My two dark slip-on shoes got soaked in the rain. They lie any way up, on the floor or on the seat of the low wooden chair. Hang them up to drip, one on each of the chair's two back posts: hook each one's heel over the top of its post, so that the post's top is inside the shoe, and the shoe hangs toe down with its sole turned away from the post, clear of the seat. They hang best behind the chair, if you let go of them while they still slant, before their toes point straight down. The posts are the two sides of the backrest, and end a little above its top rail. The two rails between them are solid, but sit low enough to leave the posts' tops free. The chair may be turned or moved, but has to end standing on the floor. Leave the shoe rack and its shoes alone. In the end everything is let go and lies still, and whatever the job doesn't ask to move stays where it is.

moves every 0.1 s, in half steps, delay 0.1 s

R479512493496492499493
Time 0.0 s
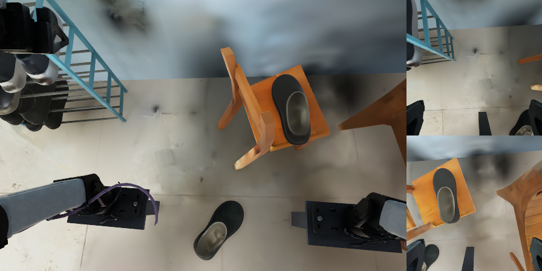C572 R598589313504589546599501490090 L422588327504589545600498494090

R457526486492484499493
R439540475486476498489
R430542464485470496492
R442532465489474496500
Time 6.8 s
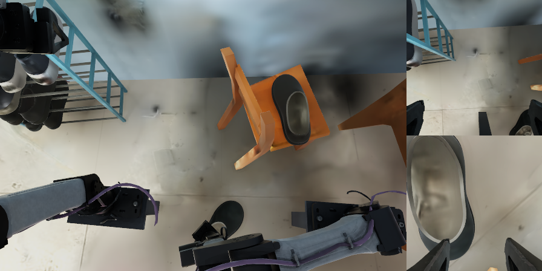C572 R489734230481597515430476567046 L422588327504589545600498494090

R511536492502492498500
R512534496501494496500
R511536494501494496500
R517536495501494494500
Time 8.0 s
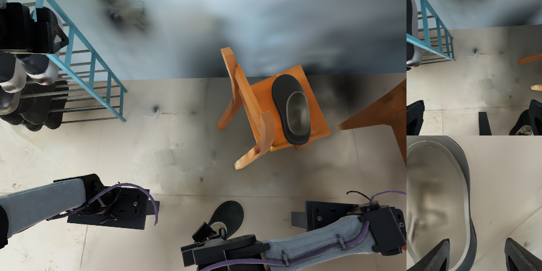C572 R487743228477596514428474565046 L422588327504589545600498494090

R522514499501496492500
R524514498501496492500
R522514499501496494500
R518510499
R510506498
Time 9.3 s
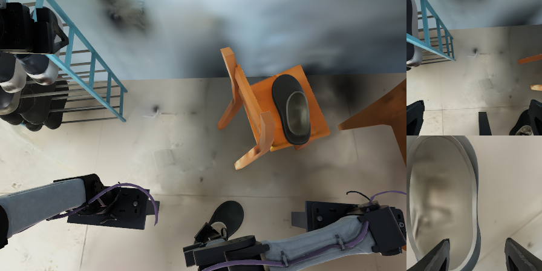C572 R490745228479597514426475563046 L422588327504589545600498494090

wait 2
R492516503
R484534504500500498500
R483542507
R487538508
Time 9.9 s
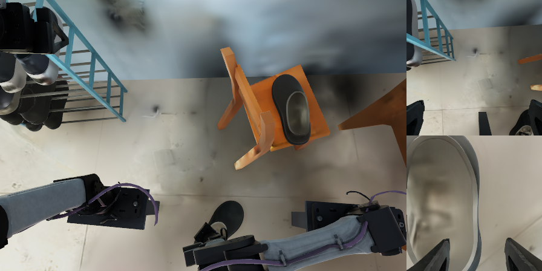C572 R488748228479597514426475563046 L422588327504589545600498494090

R492542513
R488554516
R486556516
R491550520
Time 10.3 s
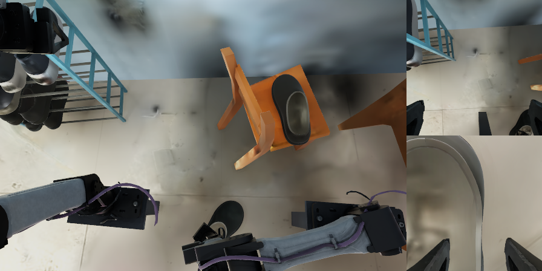C572 R487756228479597513426475562046 L422588327504589545600498494090

R495536517
R490526514
R489516510
R491508509
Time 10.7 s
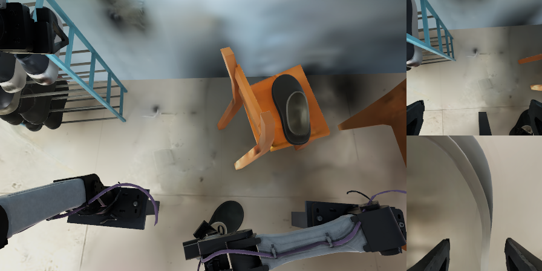C572 R486763229480597514425476562046 L422588327504589545600498494090

R493504509
R496500511
R496500511502502500460
R496500511502502500460
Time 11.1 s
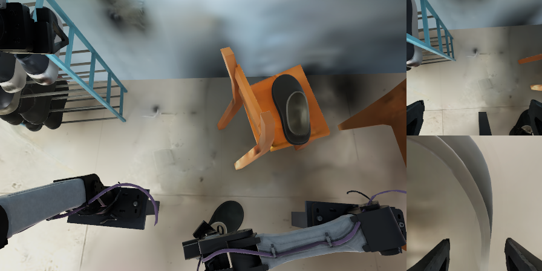C572 R486764229480597514425476562036 L422588327504589545600498494090

R496500511502502500474
R499502508500500498490
R499502506500500500492
R499502506502500500492
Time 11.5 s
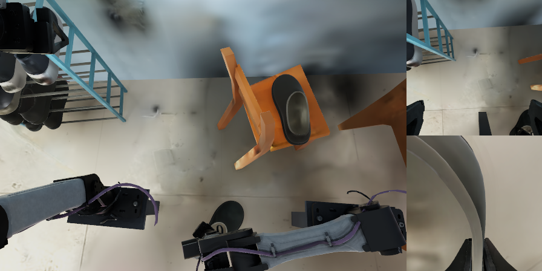C572 R486764229480597513425476562008 L422588327504589545600498494090

R499502506502500500492
R499484506
R499468506
R501442506
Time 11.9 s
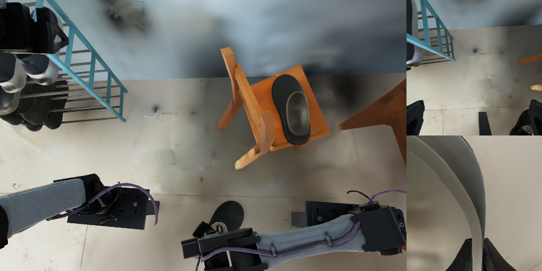C572 R486763229480597513425477562008 L422588327504589545600498494090

R497420505
R475384496
R443354485500500514493
R426374481499500518493
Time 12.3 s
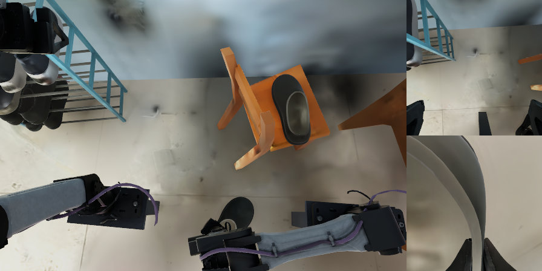C572 R495757232488598514424482562008 L422588327504589545600498494090

R426410481499500518493
R445450486500500514493
R474470492501500506493
R481472493
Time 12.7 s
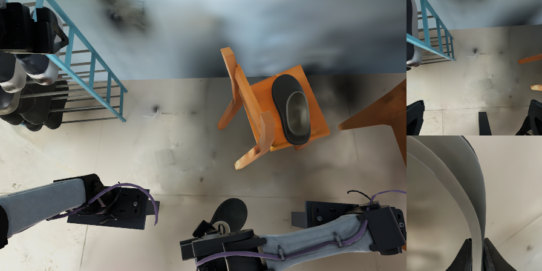C572 R488747231482597513425478562008 L422588327504589545600498494090

R481472493
R481474493
R477474493
R477478495501502506493
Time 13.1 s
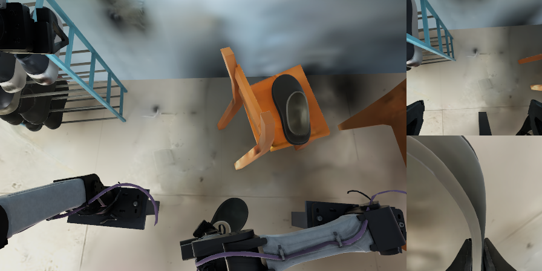C572 R488746231483598514425478562008 L422588327504589545600498494090

R483486497
R496498499
R504504499
R506506499
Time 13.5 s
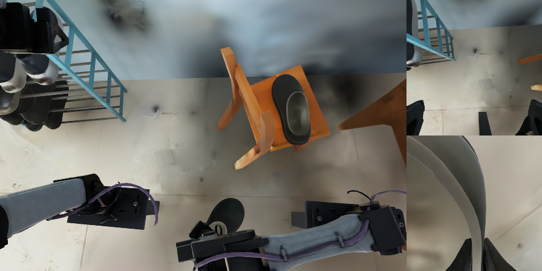C572 R485743231480597514426476562008 L422588327504589545600498494090

R506506499
R506506499
R506506499
R504506499
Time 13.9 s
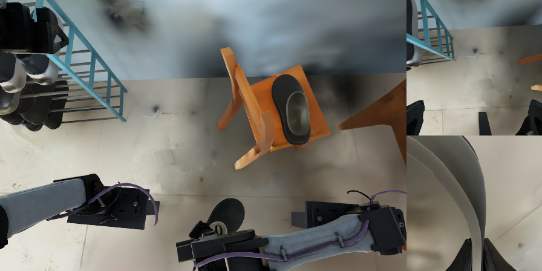C572 R485743231480597514426476563008 L422588327504589545600498494090

R504506499
R504506499
R504504499
R504504499
R504504499
R504504501
R504504501
R504504501
R500480512498506498493
R498454525496512499493
R496440549490522500493
R484428567484530500493
R464434556485528506493
R463442558481530509493
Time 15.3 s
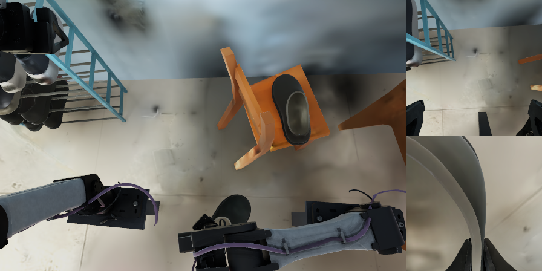C572 R488739238485598514432480571008 L422588327504589545600498494090

R475450559479532507493
R489460544480526503493
R488460554479530505493
R484454563477532508493
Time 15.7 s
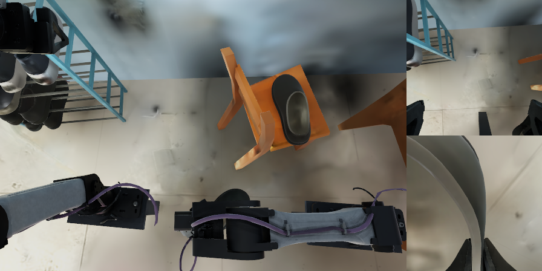C572 R487734248486598510445483582008 L422588327504589545600498494090

R482456551479528507493
R477450558478530512493
R475448561478530514493
R477452548478526512493
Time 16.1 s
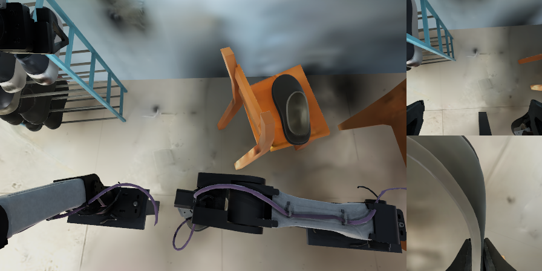C572 R487731259486599506460489591008 L422588327504589545600498494090

R472446555478526516493
R469442561476528518493
R467438560478526518493
R459430563479524521493
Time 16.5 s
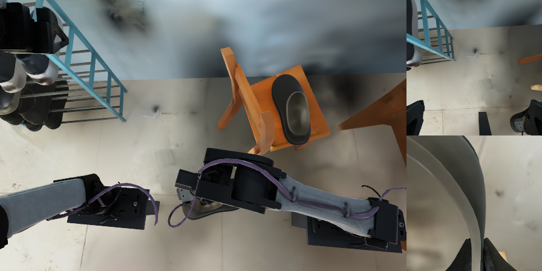C572 R487728269483598501474494596008 L422588327504589545600498494090

R451424560481522523493
R443420562482522525493
R444430545486516525493
R439424548488514526493
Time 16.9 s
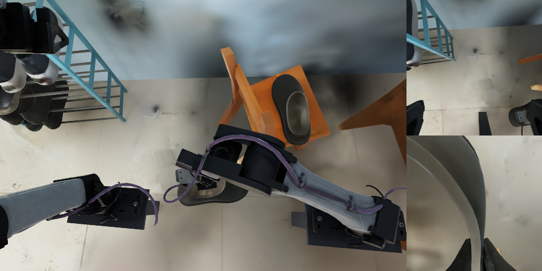C572 R484722279477597498487499599008 L422588327504589545600498494090

R439418550488514526493
R433410561488514528493
R437416552490512528493
R436408557492512530493
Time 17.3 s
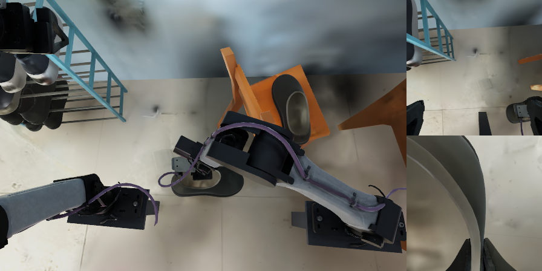C572 R480717286471596497494501600008 L422588327504589545600498494090

R438404554492510530493
R432398559490512530493
R437408550492508528493
R436398557494508529493
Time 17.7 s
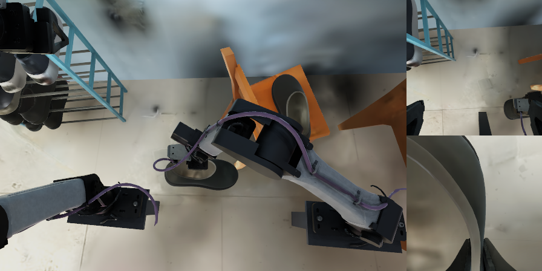C572 R476710294466594497501503600008 L422588327504589545600498494090

R438392556495508531493
R437384560495510533493
R441396552496508529493
R440388556497508531493
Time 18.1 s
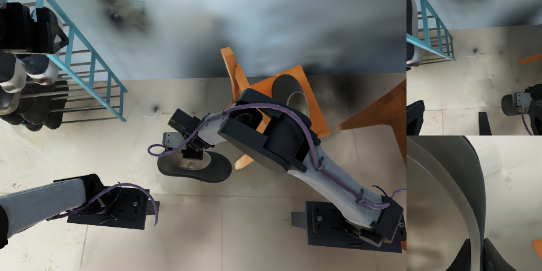C572 R473703301460592499506504600008 L422588327504589545600498494090

R440382556497506533493
R440372560497508535493
R445382553499506533493
R444376557499506533493
